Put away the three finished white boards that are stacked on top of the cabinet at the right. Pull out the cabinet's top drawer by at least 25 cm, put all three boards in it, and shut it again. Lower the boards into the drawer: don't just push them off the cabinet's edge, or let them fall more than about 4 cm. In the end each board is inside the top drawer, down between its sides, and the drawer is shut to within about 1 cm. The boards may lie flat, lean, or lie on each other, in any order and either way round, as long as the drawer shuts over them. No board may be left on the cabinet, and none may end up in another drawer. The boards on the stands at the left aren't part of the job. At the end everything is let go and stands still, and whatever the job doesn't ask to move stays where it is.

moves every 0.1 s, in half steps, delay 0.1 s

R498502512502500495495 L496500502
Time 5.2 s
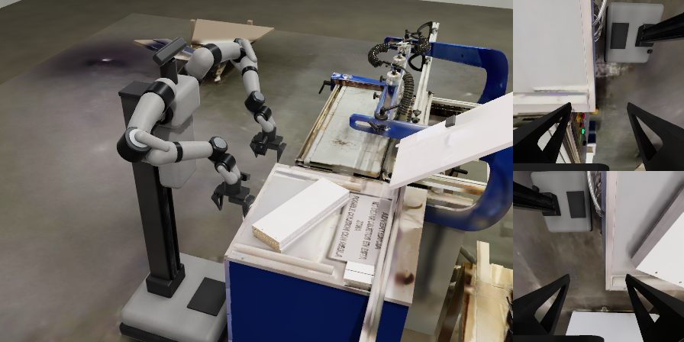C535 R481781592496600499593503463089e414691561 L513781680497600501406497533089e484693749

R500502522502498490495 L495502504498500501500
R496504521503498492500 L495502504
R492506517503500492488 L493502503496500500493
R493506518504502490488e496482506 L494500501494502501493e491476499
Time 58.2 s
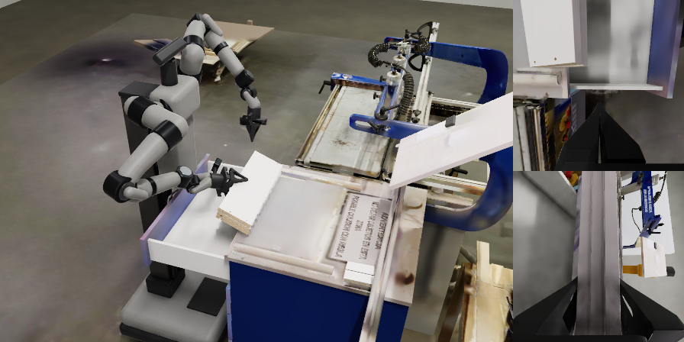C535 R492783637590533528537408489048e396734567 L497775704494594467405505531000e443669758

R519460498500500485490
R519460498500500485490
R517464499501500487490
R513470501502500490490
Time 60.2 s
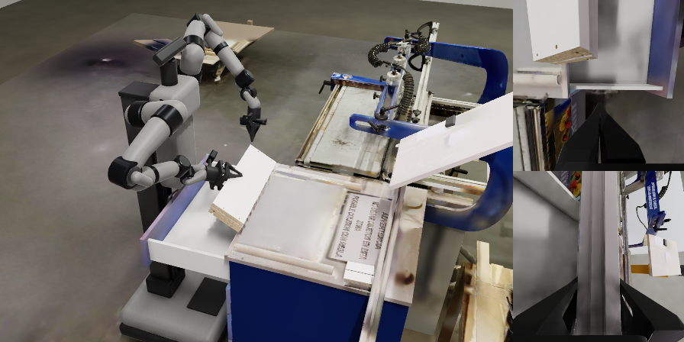C535 R483776637583546530553417482048e404711562 L497775704494594467405505531000e443669758

R476472499509500520490
R471476508509500522490
R466480512509500522490
R469490515509500522490
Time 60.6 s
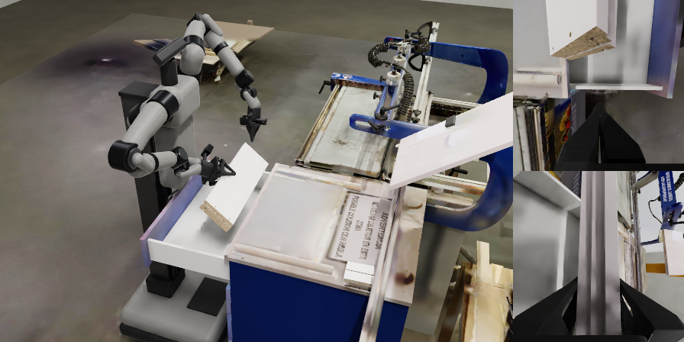C535 R476774637576557532564427478048e406701562 L497775704494594467405505531000e443669758

R473498518511498521490
R477526518507498512490
R475552517505498507490
R481580506499500503490
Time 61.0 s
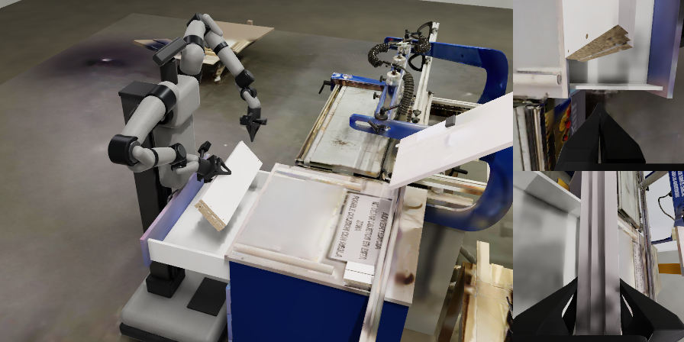C535 R473774642572558537568432473048e407700562 L497775704494594467405505531000e443669758

R484612478490500502490
R482612453482502503490
R478622442479504502490
R485620450481502495490
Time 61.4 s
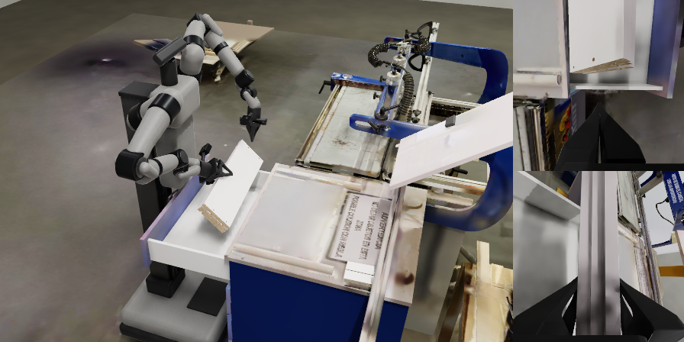C535 R476783645575554538564429472048e408715563 L497775704494594467405505531000e443669758

R496620450477502488490
R489618455477502488490
R487612460479500487490
R489610463479500487490
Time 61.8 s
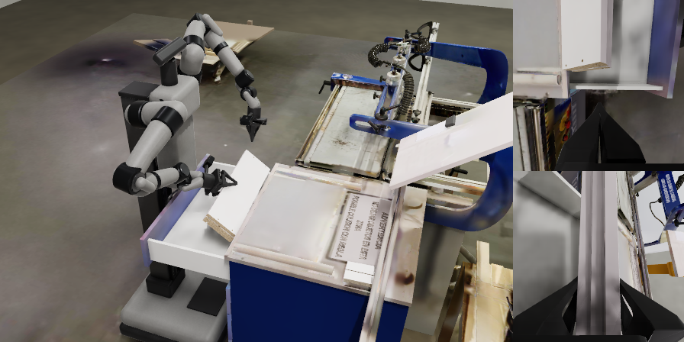C535 R480791643582544535554420474048e404726565 L497775704494594467405505531000e443669758

R498608453475502487490
R505600446474504485490
R513584443474504480490
R511576454476504480490
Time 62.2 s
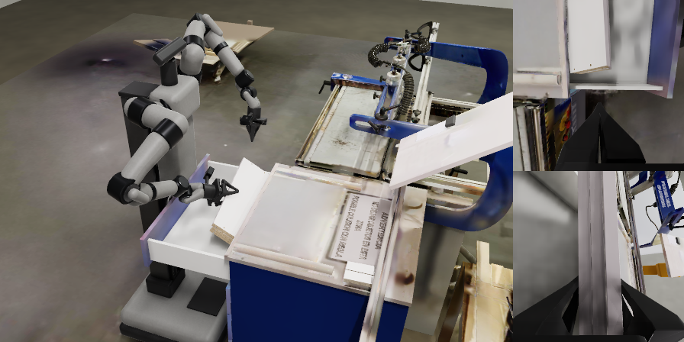C535 R484801638588537531544412481049e397738570 L497775704494594467405505531000e443669758

R504568474483502481490
R503566477486500482490
R503568472486502482490
R503568472486502482490e448564572
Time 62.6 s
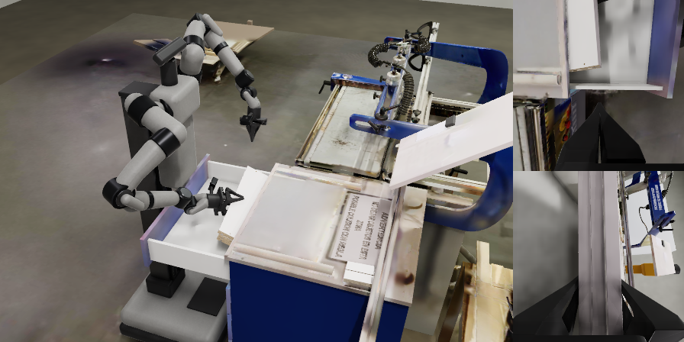C535 R489806637592525529530406487049e389748579 L497775704494594467405505531000e443669758

R499566477488504488490
R492564482491504495490
R487566484
R481572482494504502490e482526545
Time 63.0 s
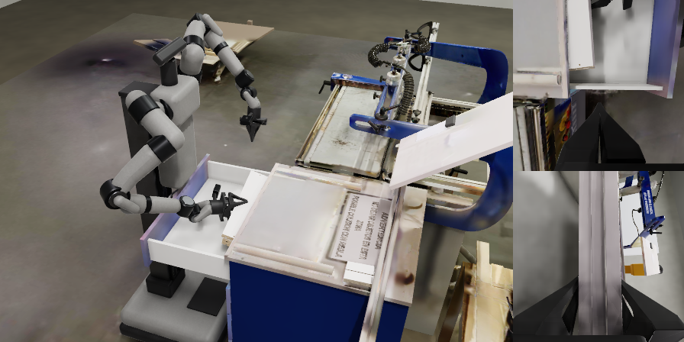C535 R493808636594517528520403491049e383756588 L497775704494594467405505531000e443669758

R478568483496504506490e480520539
R472570486498504510490
R472574490498502512490
R475578491498500510490e495516528
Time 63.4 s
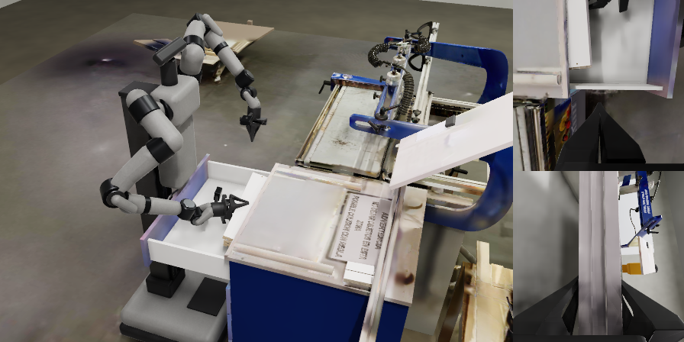C535 R494809635595514528517402491049e381760595 L497775704494594467405505531000e443669758

R473576488498502510490e490514528
R470574487498504512490
R466578493499502513490
R466580493499502513490
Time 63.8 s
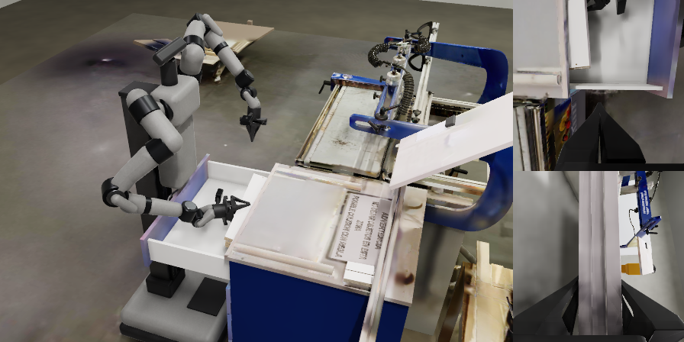C535 R495810635595513528515401493049e380762598 L497775704494594467405505531000e443669758

R469578489501504513490
R468570492500504511490e492510523
R467568494501502513490
R466566497504502514490
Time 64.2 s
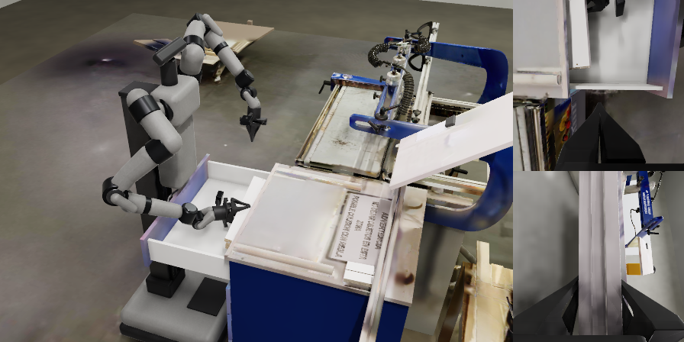C535 R495812634595513527515401494049e379763601 L497775704494594467405505531000e443669758

R467566494504502514490
R468566492501502513490
R469566494501502513490
R472554495502502510490
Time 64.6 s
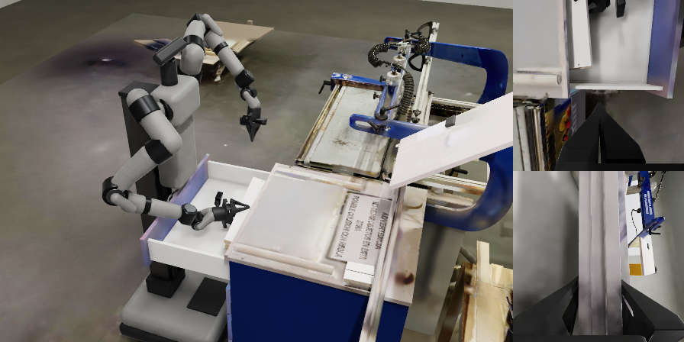C535 R493816634595516527518402494049e379763601 L497775704494594467405505531000e443669758

R482530494502502506490
R489512500
R492510497
R494508496
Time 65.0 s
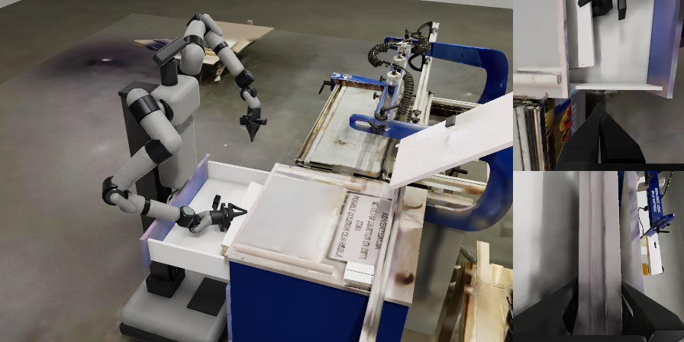C535 R492819634595518527520402492049e379763602 L497775704494594467405505531000e443669758

R495506498
R495504498
R495504498
R496502500
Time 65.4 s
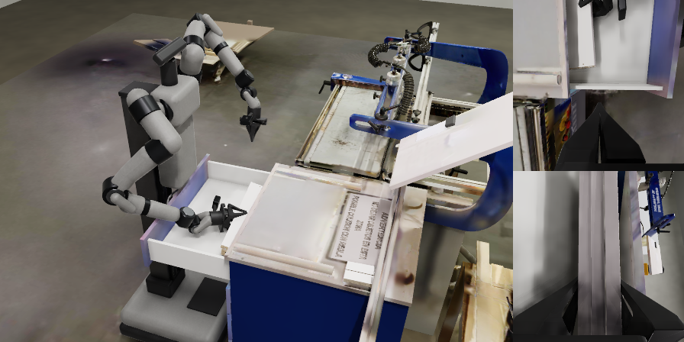C535 R491820634595518527521402493048e379763602 L497775704494594467405505531000e443669758

hold
R497500499502500504514
R497500499503500507511
R498500501506500519525 L490504502
R496508502506500530514 L478506505
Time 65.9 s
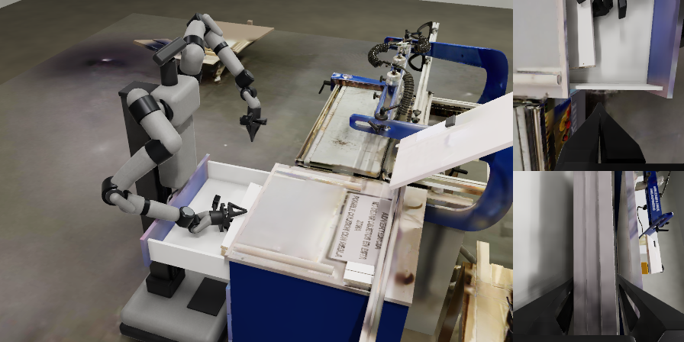C535 R492815633595516527520403487071e378762600 L496776704493594467405504532000e442669758

R494526507503498538522 L472506505
R489546511501494543516 L474504505497500497500
R486552513500494546508 L476504504
R483554512501494548500 L474504505
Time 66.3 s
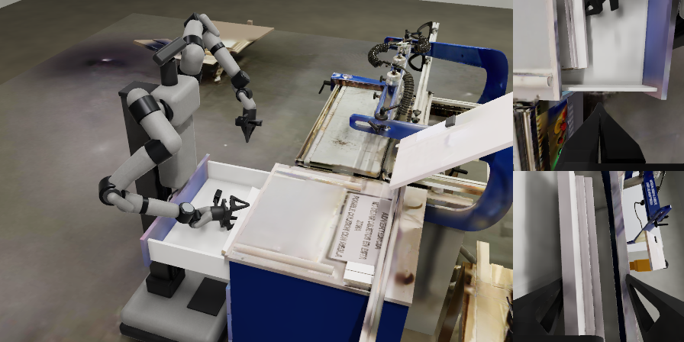C535 R493813632594519527524404484090e377761598 L490777705493594466405504532000e439669758

R481556512500494546500 L483502501
R479556513501494548500e501484471 L483502501
R479556513501492549500e506482467 L477504503e470506500
R481556510501492549500 L471506504e465506500
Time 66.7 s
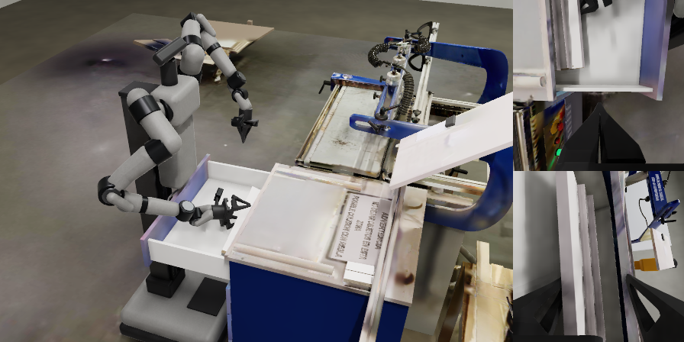C535 R493813632593526527531407481090e377760596 L484779705492594465405504532000e434669757

R479556511501492549500 L483502507
R477558512502492551500e513480460 L482502508
R475558513502492551500e516478456 L474504505
R473556514502490551500 L477502503
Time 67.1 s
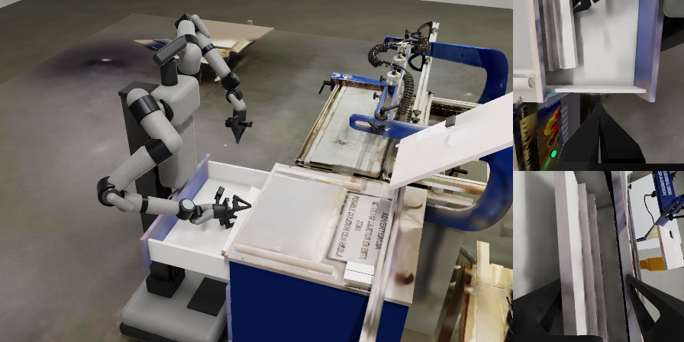C535 R494813632591530527537409479090e378758594 L480780707493594466405504532000e429669757

R469558515502490551500 L477504503
R466560517503490553500e516474456 L475504502497500497500
R462560518504490555500e519472453 L475504502
R460560519505490557500 L473506503
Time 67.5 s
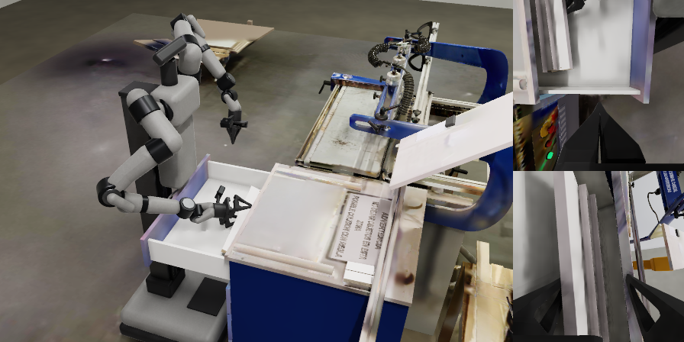C535 R493813632590533528539411478090e379757591 L474781709493594466405505532000e425669756

R458562520505490559500 L477504503e492488491
R454562520506490560500e520466446 L477502501e496486491
R453552522506492556500e521464443 L474504505
R459542515499488538500 L472506505
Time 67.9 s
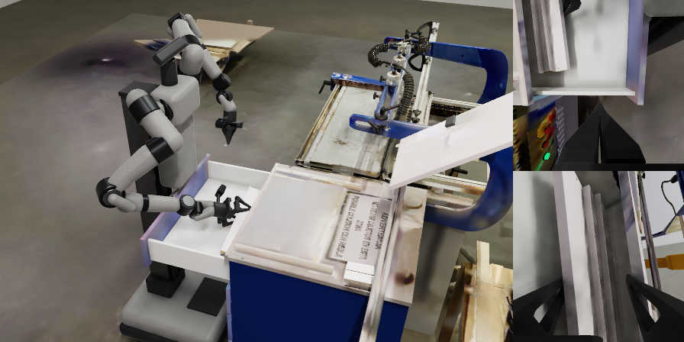C535 R490816634583546531554420474090e380754587 L470782710494594466406506532000e423667755

R464542513497490529500 L473506503
R462542514497490529500 L473506503
R463542516497490529500 L477504501e501486491
R461544515499490529500 L477504503e507484491
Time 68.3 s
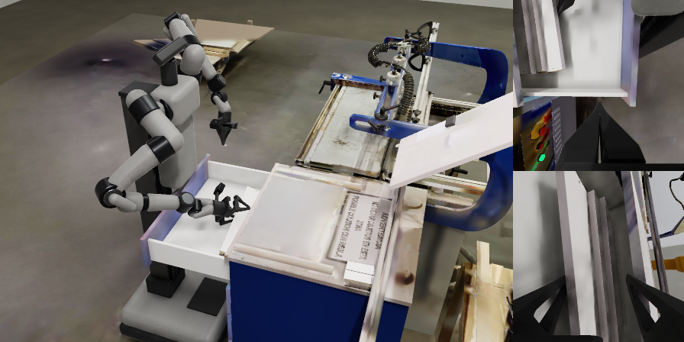C535 R489815633582548531556421474090e382751583 L464784711494594465405505532000e420666753

R461542515502488525500e512482477 L475504502
R460542513502486525500e515480474 L472506505497500499500
R464540507499486522500 L471506504
R466540506496488521500 L472506510e507486491
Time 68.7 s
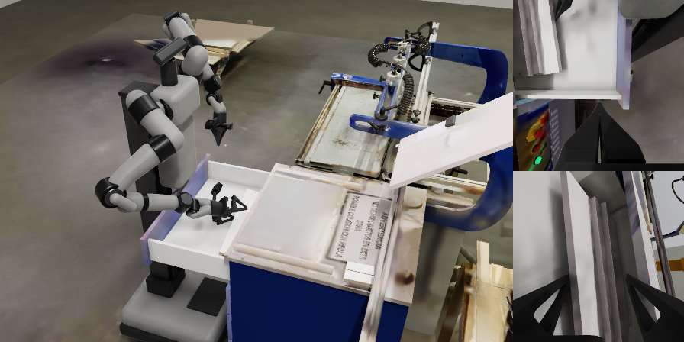C535 R486816635581548534558423473090e383749580 L459785711494593464406506533000e420664751

R466540506497488523500 L475506506e514484492
R463542505499486522500e511482480 L476506504
R459544506499486522500e515480479 L477504501
R455550506498484525500 L471504504
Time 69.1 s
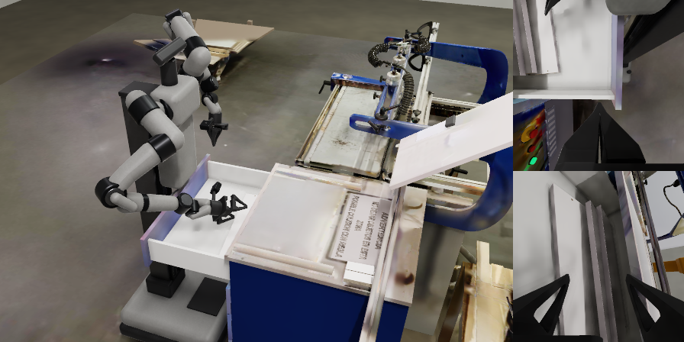C535 R487813634582544536555421472090e384747578 L454786712494593464406506533000e422662750

R451552508498484527500 L471506508e519488494
R451552508498486527500 L471508508499500498500e529486496
R455550506496486526500 L474506505
R455546506496484526500 L476508504
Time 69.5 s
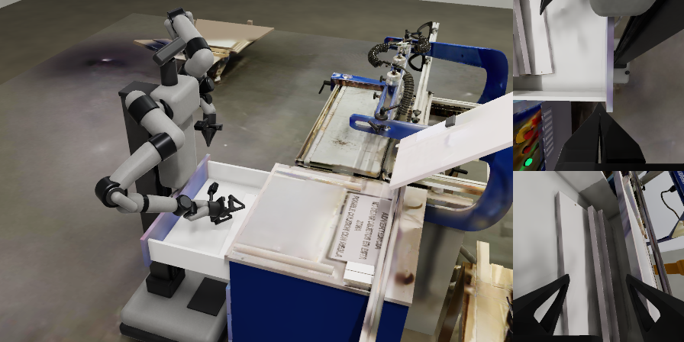C535 R483813634580544541557423471090e385744575 L448788714495593464406507532000e424661750

R456542504498484525500 L473510503
R459538500497486523500 L471512504e539498505
R461536499495486524500 L476510504e551500509
R460534502497484523500e513474479 L470512502498502501500
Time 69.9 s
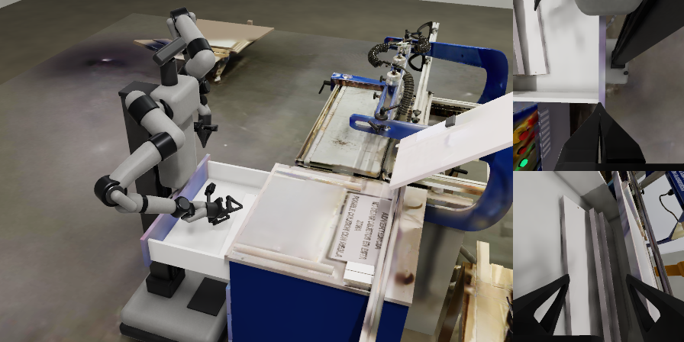C535 R482812633579543543557423471090e386741573 L443790715495593464405507532000e427661750

R462534503496484521500 L476510499
R461532499494484522500 L479512502
R457530496495486524500 L486514497e556516513
R459524496494484522500 L483518496e571522518
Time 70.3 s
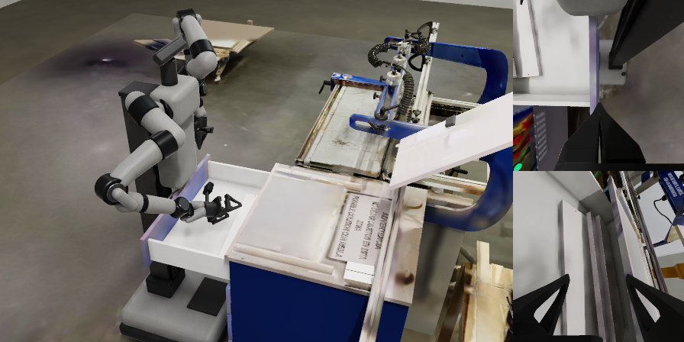C535 R480808631579540546556422471090e388737569 L439792715495593464405507532000e434663752

R464520498495484519500 L477518488
R464522496494484522500 L476516489
R464522496494484522500 L479518496
R466528497493484520500 L488512497e550528509
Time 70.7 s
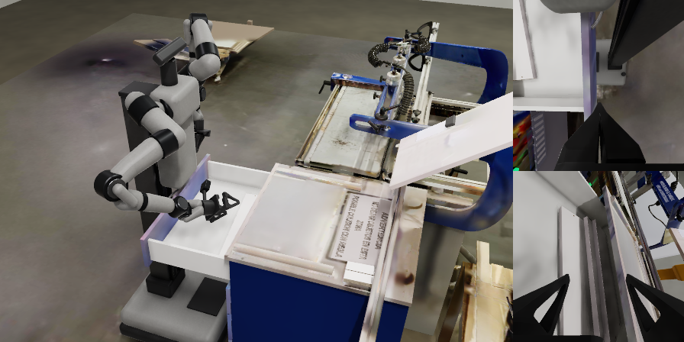C535 R479803629579537549555422471090e390730566 L435796714495593464406507533000e444668755

R464530498492486523500 L491512493e553530508
R464526498492488527500 L487516490
R466520497492488527500 L484516487
R466520497491488525500 L491518493
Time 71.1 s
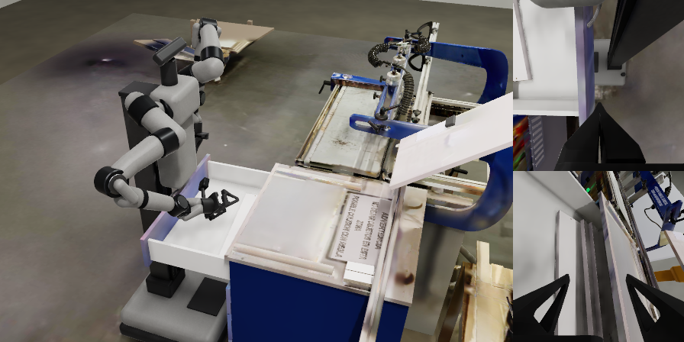C535 R479797627578537551556422471090e393723562 L434799713495593464406508533000e453675757

R462522497492488527500 L489518494
R464522496492488527500 L489518494e535542507
R466532497489488526500 L491512493e528530503
R465530500489490531500 L492510491
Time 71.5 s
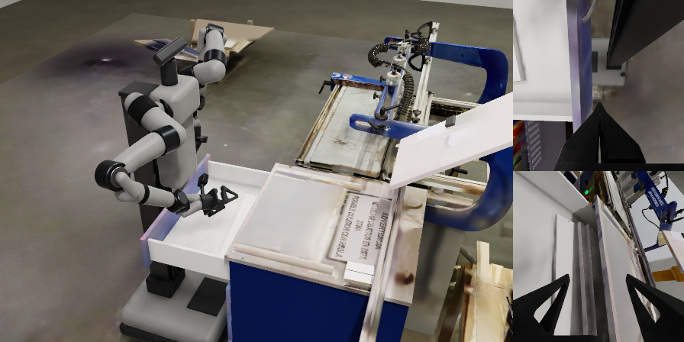C535 R478793625577538551558424471090e395716560 L432803712495593464406507533000e458681759

R463526500491492534500 L492510492500498500500
R467522499490492533500 L499514494
R464528498488492533500 L499516498
R467526499490490533500 L502514499
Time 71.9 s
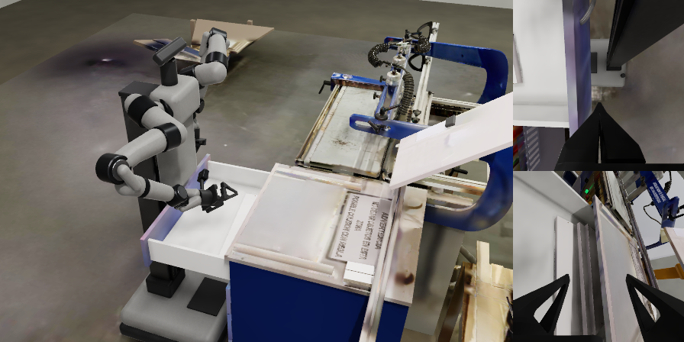C535 R477788625575543549562428468090e397708559 L431805711495593464406507533000e460686759

R472524497489490531500 L504512498501500497500
R469526498489490531500 L501512497
R466530501492490532500 L501512497
R470532500490488528500 L502508499
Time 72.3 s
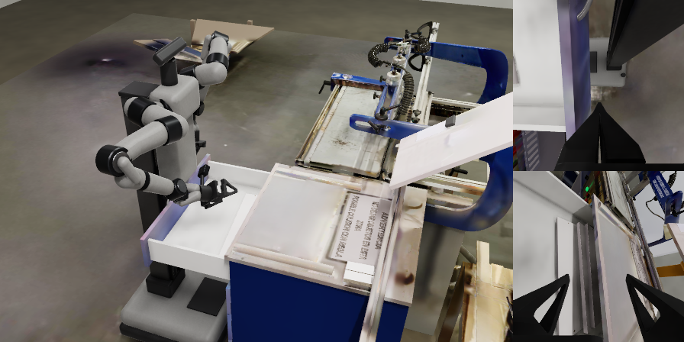C535 R478785623574547548564430469090e398703560 L431808711495593464406507533000e462689760

R466534501490488528500 L503506501
R464536502491490530500 L504508500
R466536501491490530500 L504508500
R466534501493490529500 L504506498502498499500
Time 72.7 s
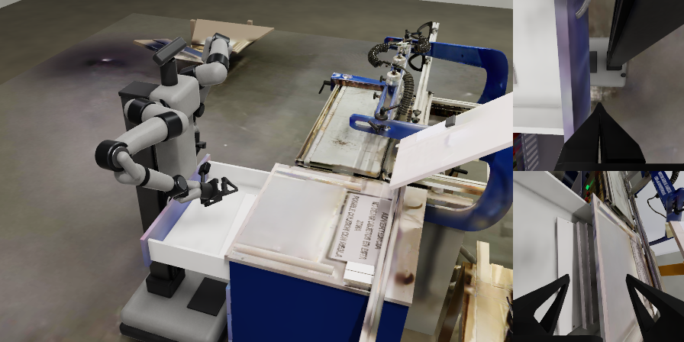C535 R478783623573549547566432469090e398699560 L431809711495593465406507533000e462691760

R464534502493490529500 L502506499
R462536503493490529500 L504506498
R464536502493490529500 L503506497
R464536502493488529500 L504508500
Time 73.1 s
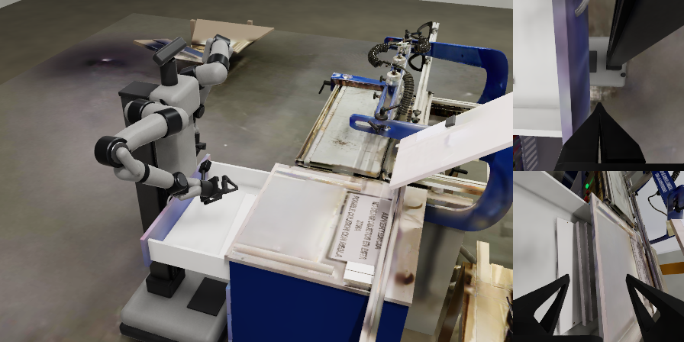C535 R477781622573551546567433468090e398696561 L431810710495594465406507532000e463692760

R464534502493488529500 L502508499
R463534505494490531500 L504506500
R461534506494490531500 L503506501
R464534502495490528500 L504506500
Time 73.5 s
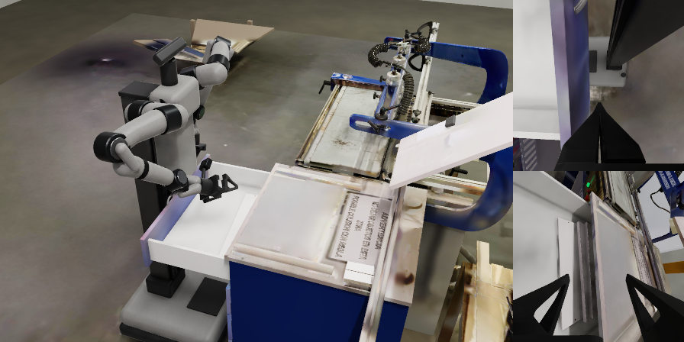C535 R477779622571554545569435468090e397693561 L431811710495594465406507533000e463694760

R464534502495490528500 L502506499501500497500
R461538506495488528500 L504504498
R462540508494488527500
R461542506496488526500
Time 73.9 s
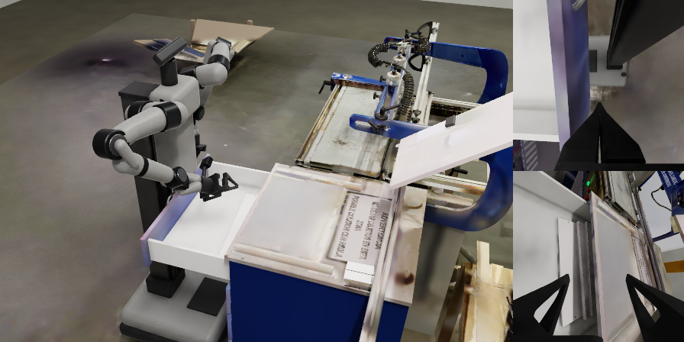C535 R477778622571555545570436468090e397691562 L431812710495594466406507533000e464695760

R462544508496488526500
R463544505496488526500
R463544505496488526500
R467536505496490521500
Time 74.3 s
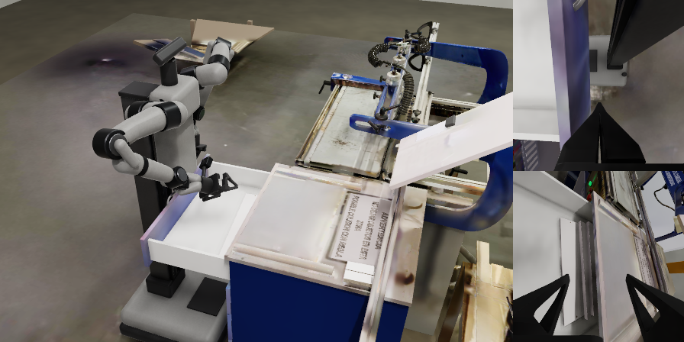C535 R476780622568557546573438469090e397691562 L431812710496594466406508533000e464695760

R476528504496492517500
R482520503498494512500
R488512503499496507500
R492508501
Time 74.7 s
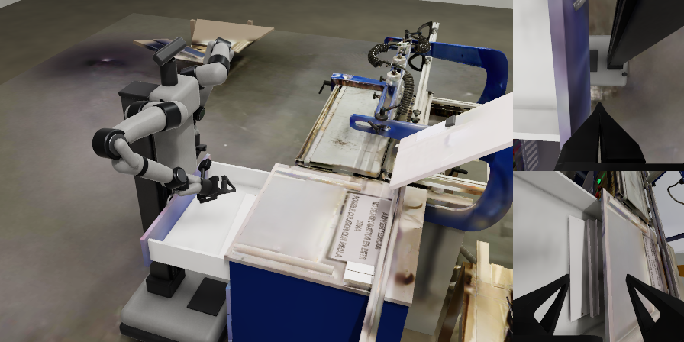C535 R473783622563562547577442472090e397691562 L431812710496594466406508533000e464695760

R495504504
R497502503
hold
hold
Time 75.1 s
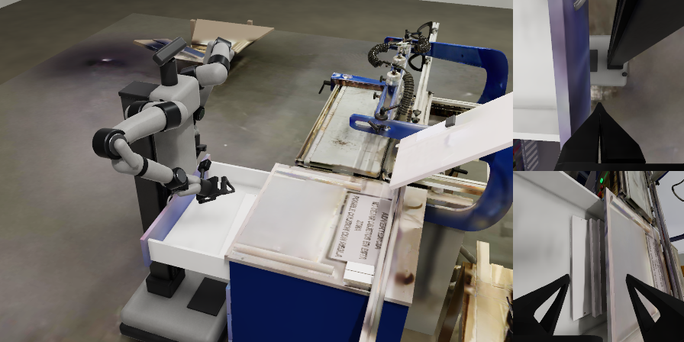C535 R473783622562563547578443473090e397691562 L432812710496594466406508533000e464695760

hold
L507500497
L516498496
L521498493
L522498491
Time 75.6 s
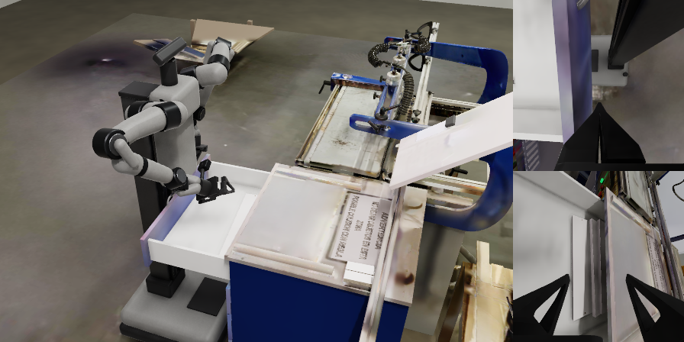C535 R473784622562563547578443473090e397691562 L434812709496594465406508533000e464695760

L521498493
L519496494
L521496493
L523498492
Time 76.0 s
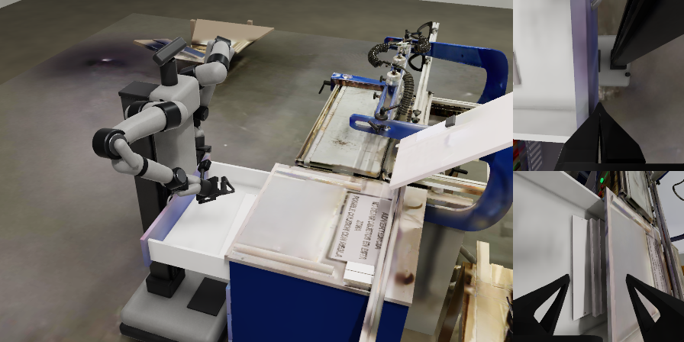C535 R473784622562563547578443473090e397691562 L437812708495594466406507533000e464693760

L532498489498500496500
L542498486499500492500
L548498484498500490500
L549498483498500490500
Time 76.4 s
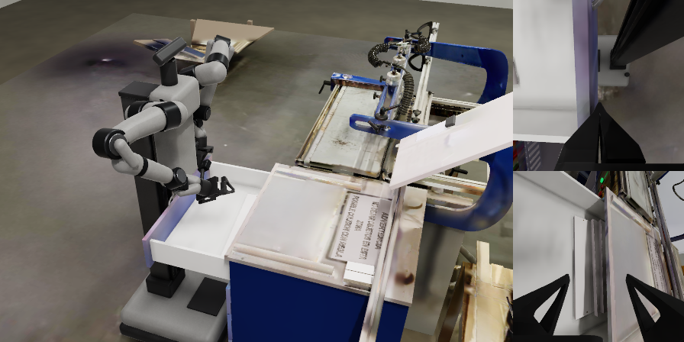C535 R473784622562563547578443473090e397691562 L441812707496594466406508532000e464692760

L546498485498500490500
L542498486499502492500
L540498487499502492500
L542498486497500493500
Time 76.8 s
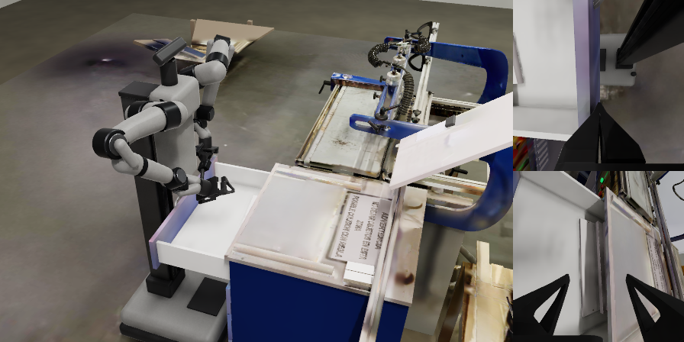C535 R473784622562563547578443473090e397691562 L447812705499594466406511532000e464692759

L543498484496500491500
L543498484498502490500
L538498486499502492500
L538496486498500494500
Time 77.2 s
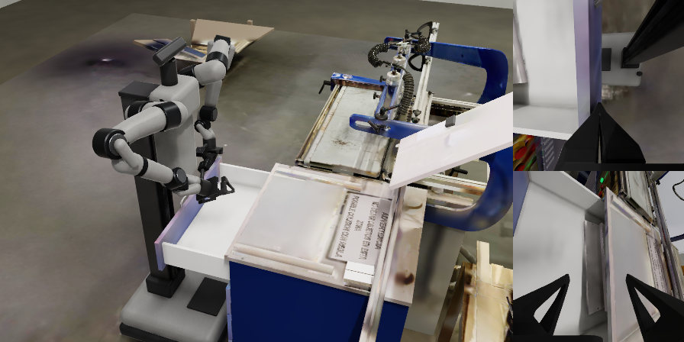C535 R473784622562563547578443473090e397691562 L453812703503594465406515532000e465692759

L538496486498500494500
L539496485499502492500
L543496484498502490500
L544496481496500491500
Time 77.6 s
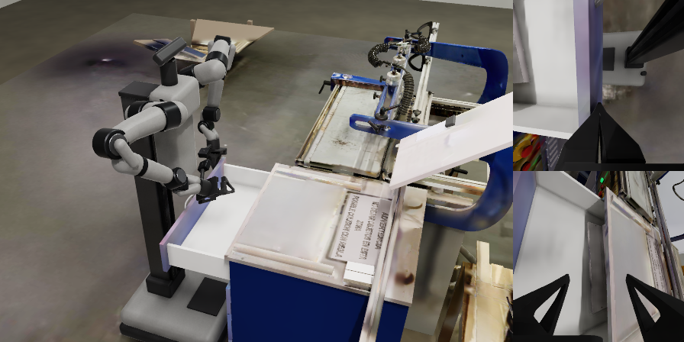C535 R473784622562563547578443473090e397691562 L458812701506593464407518531000e465692759

L544496481496500491500
L540496483499502492500
L539496484499502492500
L538496482497500493500
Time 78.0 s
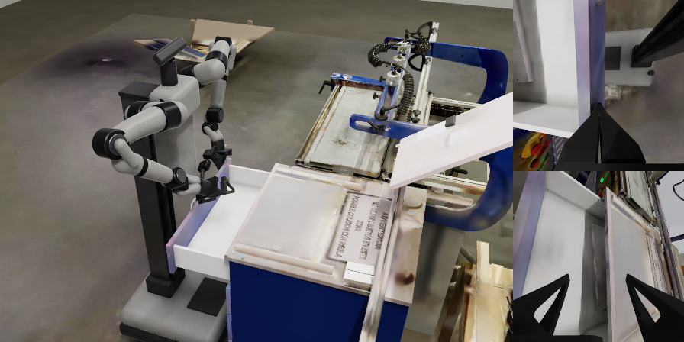C535 R473784622562563547578443473090e397691562 L464812699509593464407521531000e466693759

L540496481497500493500
L542494480497502493500
L540494481497502493500
L540494481497502493500
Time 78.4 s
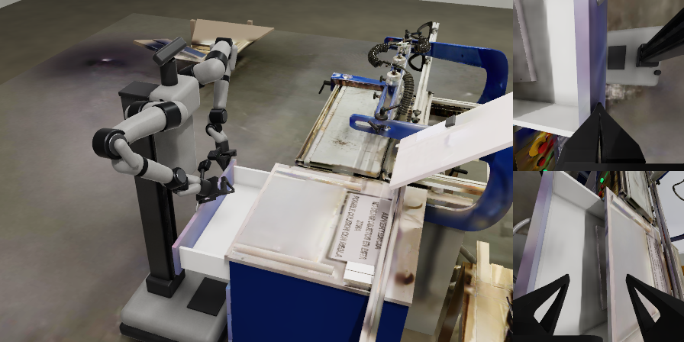C535 R473784622562563547578443473090e397691562 L470812697512592464408524531000e467694759

L538494482497502493500
L538494482497502493500
L540494481497502493500
L542494480496502491500
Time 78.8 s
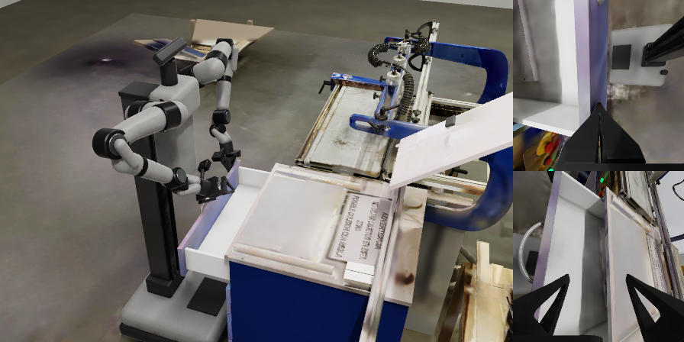C535 R473784622562563547578443473090e397691562 L475812696514592463408526530000e468695759

L542494480496502491500
L541494478497502493500
L539494479497502493500e515502489
L539494479497502493500e515502489
